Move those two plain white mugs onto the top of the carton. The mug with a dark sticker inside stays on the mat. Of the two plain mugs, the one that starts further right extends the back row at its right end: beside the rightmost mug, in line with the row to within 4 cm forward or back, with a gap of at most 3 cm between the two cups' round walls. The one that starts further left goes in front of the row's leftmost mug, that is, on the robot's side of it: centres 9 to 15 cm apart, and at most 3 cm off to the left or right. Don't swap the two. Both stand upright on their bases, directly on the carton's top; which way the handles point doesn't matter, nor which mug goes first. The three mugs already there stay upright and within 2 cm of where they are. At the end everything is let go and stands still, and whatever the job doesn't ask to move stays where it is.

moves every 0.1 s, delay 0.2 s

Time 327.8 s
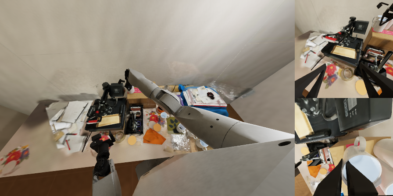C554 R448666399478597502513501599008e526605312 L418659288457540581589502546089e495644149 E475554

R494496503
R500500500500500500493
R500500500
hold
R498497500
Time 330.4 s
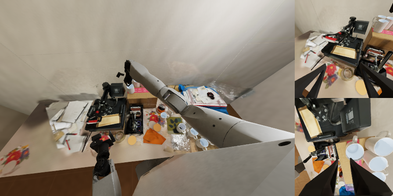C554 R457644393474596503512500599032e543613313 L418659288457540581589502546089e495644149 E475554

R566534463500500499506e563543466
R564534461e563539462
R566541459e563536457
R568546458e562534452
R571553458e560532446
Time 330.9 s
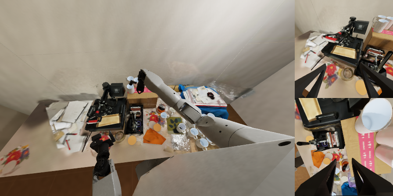C554 R482657380475597504512499599042e568631302 L418659288457540581589502546089e495644149 E475554

R571557457e558530441
R570559455e554527437
R570561455e551525433
R570562455e547521432
R569563455e543518430
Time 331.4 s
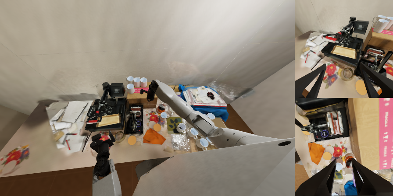C554 R505675369476597504513499599042e586641285 L418659288457540581589502546089e495644149 E475554

R566562456e538515432
R563560457499499500500e533512435
R556555460e527508441
R550550463e522505448
R539542468e516503458
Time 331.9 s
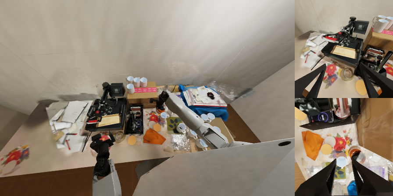C554 R528695357476597504512499599042e599647265 L418659287457540581589502546089e495644149 E475554

R528533473
R517523481
R512516488
R510511492
R509509493
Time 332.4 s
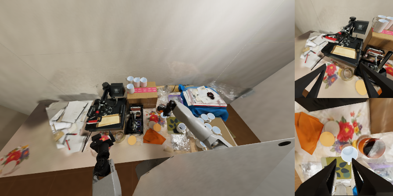C554 R542710348476597503512499599042e606648251 L418659287457540581589502546089e495644149 E475554

R505508492
R504506493
R502503496
R500502497
R499501497
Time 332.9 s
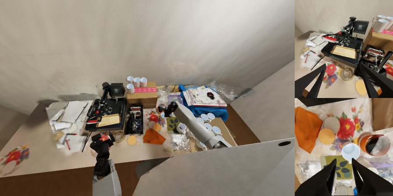C554 R545712346476597504512499599042e607648248 L418659287457540581589502546089e495644149 E475554

R499501497
R499501497
R499501497
R499500498
hold
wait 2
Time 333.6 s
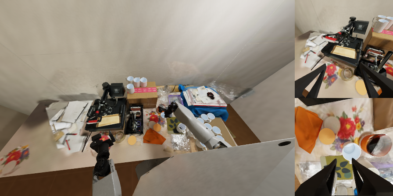C554 R545713346476597503512500599042e606648248 L418659287457540581589502546089e495644149 E475554

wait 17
R500500500
R499502500
R496512500
R494521500
R493529499
R491529500500500499500
R493526502
R496523503
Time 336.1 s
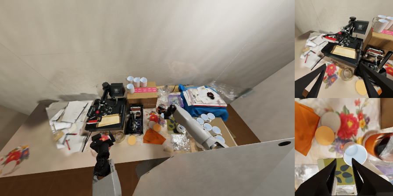C554 R544726344477597503512500599042e603649247 L418659287457540581589502546089e495644149 E475554

R498518503
R499513502
R499506503
R498501504
R498498504500500501460
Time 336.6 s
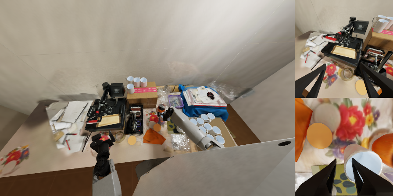C554 R544736344477597503512500599042e598650248 L418659287457540581589502546089e495644149 E475554

R498497504500500501460
R498497503500500500474
R499498502501500500492
R500497503501500500493
R500498502501500500493
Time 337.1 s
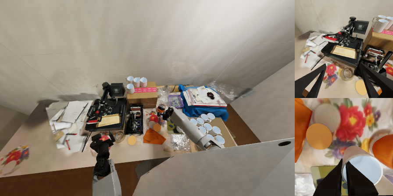C554 R543736345477597502512501599008e598650248 L418659287457540581589502546089e495644149 E475554

R500498503501500500493
R500497503
R500496503
R500491502
R500485502
R499472503
R499463504
R501450506
R502441508
R502431510e527489510
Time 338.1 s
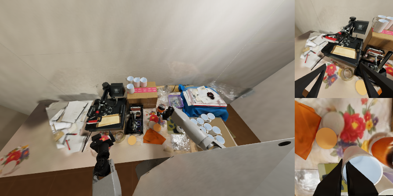C554 R542725342476597500511503599008e602649248 L418659287457540581589502546089e495644149 E475554

R501427510e527488514
R500425514503499499493
R497424517503498500493
R494423523503498500493
R493421528504498500493
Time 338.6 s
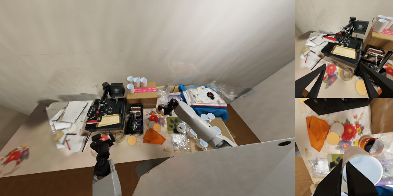C554 R541693344476597498510504599008e612645255 L418659287457540581589502546089e495644149 E475554

R489424537505498500493
R486428542504498500493
R481441554504499500493e496471569
R477450565503499500493e487468573
R474465575e473469573
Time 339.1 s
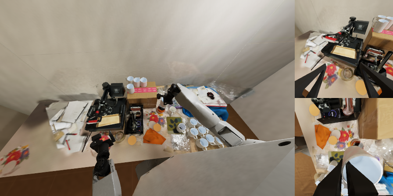C554 R535663357476597500507502600008e614638276 L418659287457540581589502546089e495644149 E475554

R469472585502499500493e460469573
R465479592e449469572
R461484599503498501493e440466572
R460488601503498501493e434464570
R456491599502497501493e429461568
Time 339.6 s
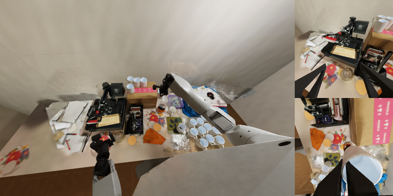C554 R528660379478598499506502600008e605630296 L418659288457540581589502546089e495644149 E475554

R457492596502498501493e428458564
R459492594502498501493e427454561
R461491587502499502493e430453555
R464490580502499502493e432451550
R467489568e438453543
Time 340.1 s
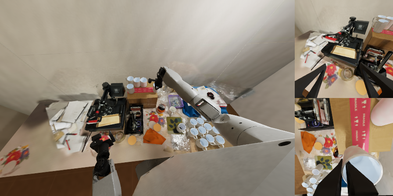C554 R519663402478598498504502600008e587622312 L418659288457540581589502546089e495644149 E475554

R471488558e444456536
R476487545e455462528
R481486533e466469521
R487485520
R492487511
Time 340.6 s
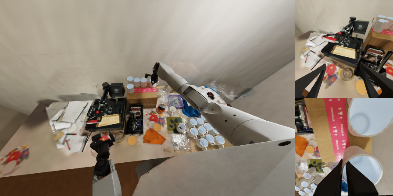C554 R510664422478597499503502600008e570610323 L418659288457540581589502546089e495644149 E475554

R496492507
R498492506
R498491506
R498488506
R498488506
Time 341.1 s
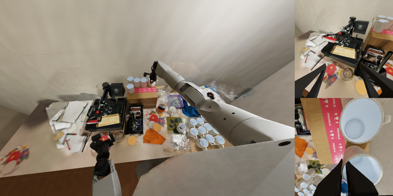C554 R509664423477597498503503600008e565606325 L418659288457540581589502546089e495644149 E475554

R498489505
R497489505
R497489505
R497489505
R498489505
R498488506
R498490505
R498491504
R499493503
R499493503
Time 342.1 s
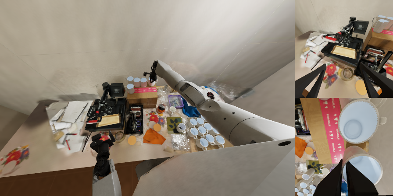C554 R508663424477597499503502600008e564605326 L418659288457540581589502546089e495644149 E475554

R498493503
R499493503
R499493503
R499494502
R498494502
R498494502
R499495502
R499495502
R500495502
R499495502
R499495502
R499495502
R498497504
R496499506
R496499505
R495500502
R495501502
R497502503
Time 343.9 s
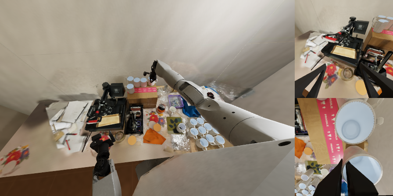C554 R508664426477597500503501600008e562604326 L418659288457540581589502546089e495644149 E475554

R498503502
R498503501
R499502501
R499503501
R499503501
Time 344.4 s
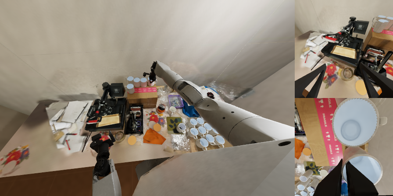C554 R507667426477597500503501600008e560603326 L418659288457540581589502546089e495644149 E475554

R498502501
R498502501
R500500500
R500500500
hold
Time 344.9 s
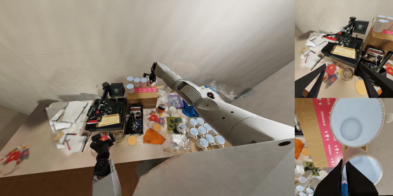C554 R507669427477597500503501600008e559603326 L418659288457540581589502546089e495644149 E475554

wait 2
R501500500500500500525
R501500500500500500525
R501500500500500500520
R500499499
hold
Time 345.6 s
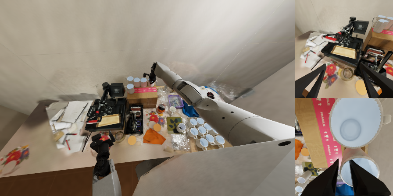C554 R507669427476597501503500600031e559603326 L418659288457540581589502546089e495644149 E475554

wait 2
R501498499
R500497499
R500484499
R500473499
R505459496
R511452492
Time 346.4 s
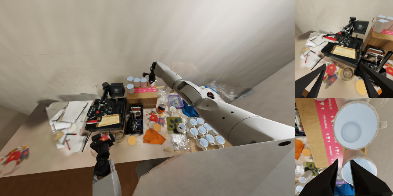C554 R505663426475597500502501600032e563604326 L418659288457540581589502546089e495644149 E475554

R520462480
R528478469
R531498462
R530507465498501497500e553512486
R523506472e545504490
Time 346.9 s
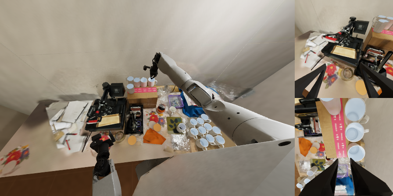C554 R512643416474597502502499600032e578607324 L418659288457540581589502546089e495644149 E475554

R520502478
R516497488
R510500489
R506503491e515495498
R504504493e514493500
